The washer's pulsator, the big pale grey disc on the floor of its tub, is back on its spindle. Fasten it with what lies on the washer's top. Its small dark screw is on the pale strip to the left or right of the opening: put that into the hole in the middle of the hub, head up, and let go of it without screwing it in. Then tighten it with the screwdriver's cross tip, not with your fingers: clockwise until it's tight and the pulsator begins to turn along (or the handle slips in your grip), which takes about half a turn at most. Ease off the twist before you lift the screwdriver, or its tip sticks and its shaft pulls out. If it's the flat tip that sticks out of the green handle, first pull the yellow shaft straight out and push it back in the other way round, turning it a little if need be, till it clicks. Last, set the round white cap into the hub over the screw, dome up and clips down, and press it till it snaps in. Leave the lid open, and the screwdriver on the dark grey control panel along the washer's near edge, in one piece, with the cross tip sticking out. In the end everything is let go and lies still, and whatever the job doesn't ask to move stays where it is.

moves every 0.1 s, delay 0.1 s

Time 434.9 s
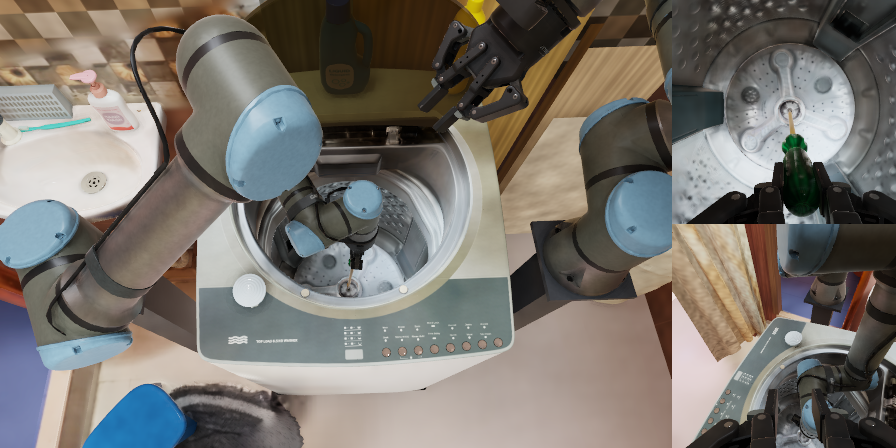C566 R527617339437571468455500590032 L507770348495600501507499600027

L501502501
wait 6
L501501500
hold
L501502500
hold
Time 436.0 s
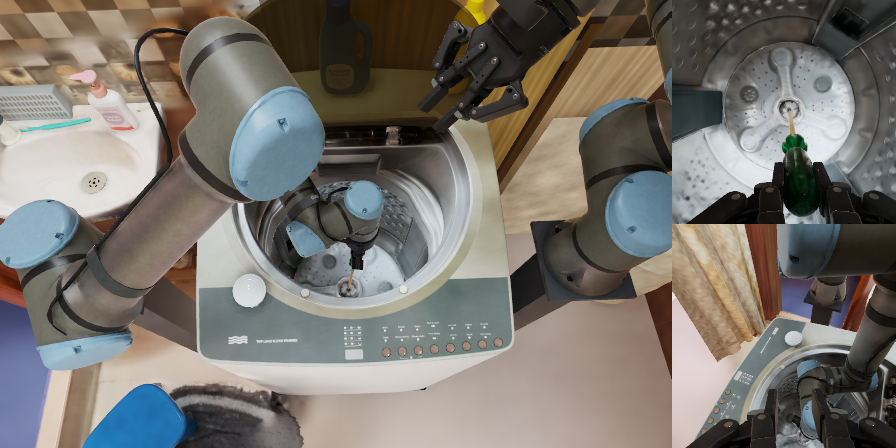C566 R527617339437571468455500590032 L507771348495600501507499600027

L500502500
L500502500
L500502500
L500502500
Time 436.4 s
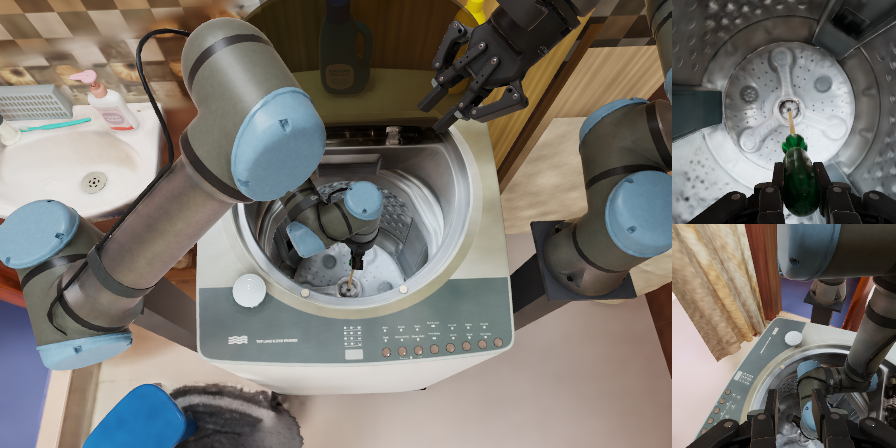C566 R527617339437571468455500590032 L507772348495600501507499600027

hold
L500502500
hold
L500502500
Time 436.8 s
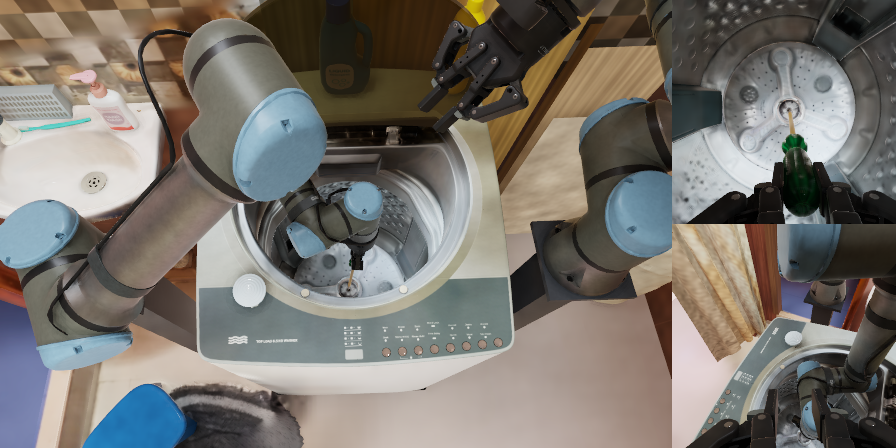C566 R527617339437571468455500590032 L507772348495600501507499600027

L500502500
L500502500
L500502500
hold
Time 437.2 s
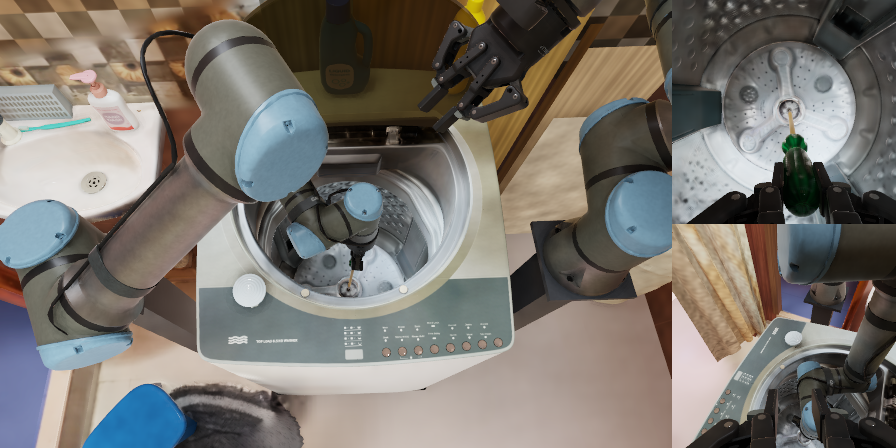C566 R527617339437571468455500590032 L507773348495600501507499600027

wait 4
L500501500
L500502500
L500502500
hold
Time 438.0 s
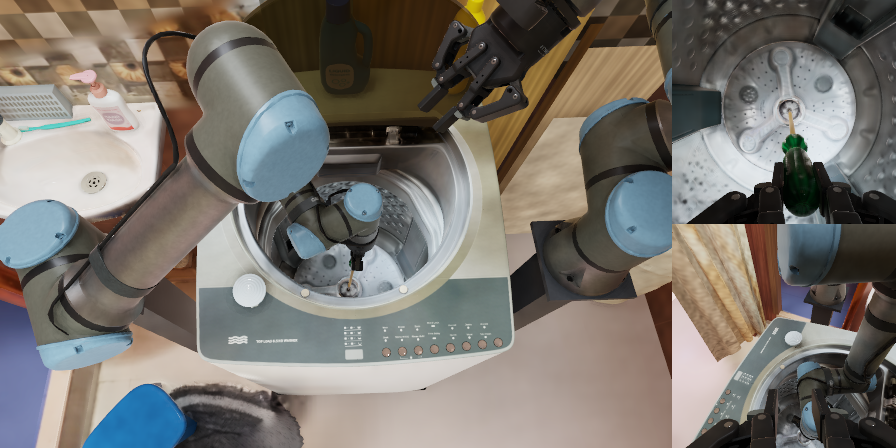C566 R527617339437571468455500590032 L507774348495600501507499600027

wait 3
L500501500500508500490
L500501499499515501490
L500501499499520501490
L499501499499520501490
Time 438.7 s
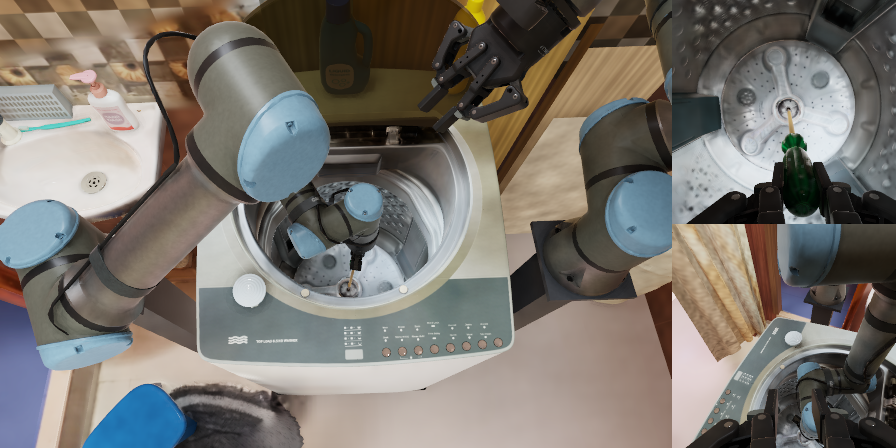C566 R527617339437571468455500590032 L508774348495600501522500598027

L498501499499520500490
L498501499499520500490
L498500499499512500490
L499500499499505501490
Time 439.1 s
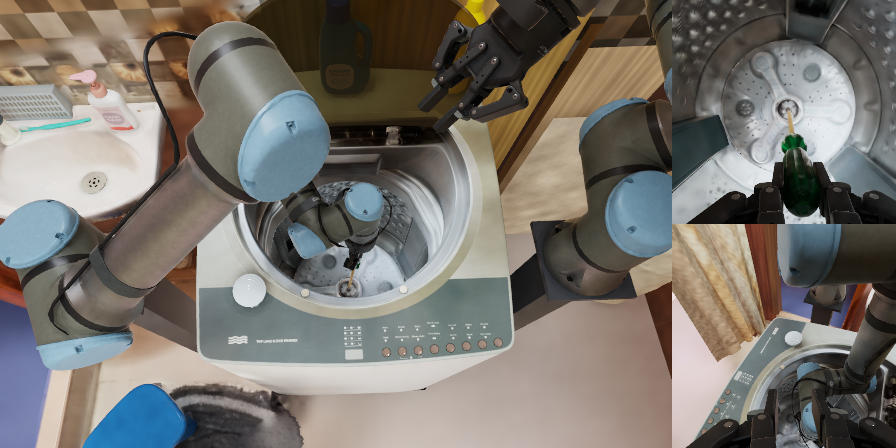C566 R527617339437571468455500590032 L507774348496600501542500591027

hold
hold
hold
L500500500
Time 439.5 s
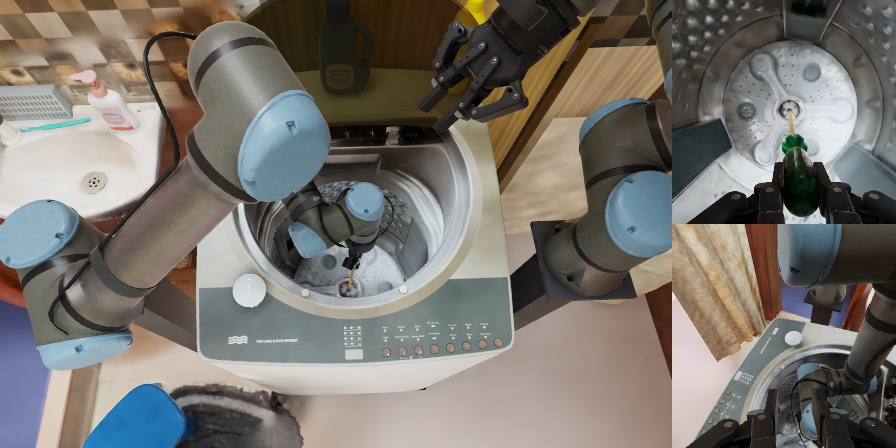C566 R527617339437571468455500590032 L507774348495600501544501590027

L500501500
L500501499500508500490
L500502499500517500490
L500502499499523500490
L499503500499523500490
L499502500498523500490
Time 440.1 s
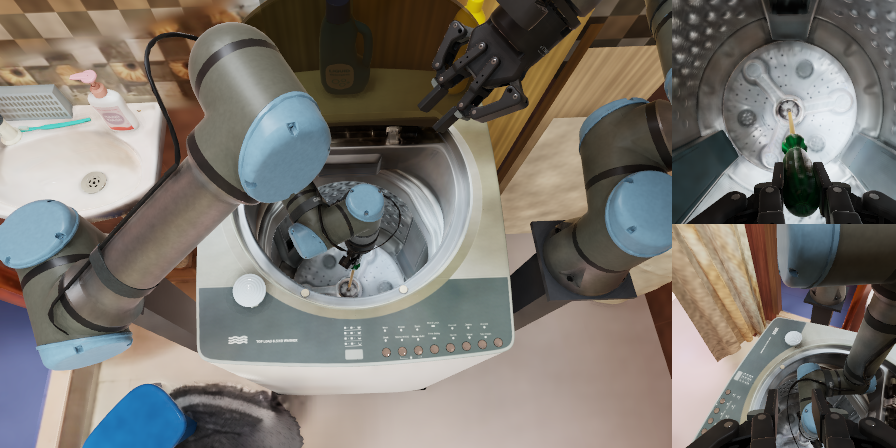C566 R527617339437571468455500590032 L507775348495600501564502577027

L500502500499523500490
L500501500499523501490
L500501499499523501490
L499501500499524501490
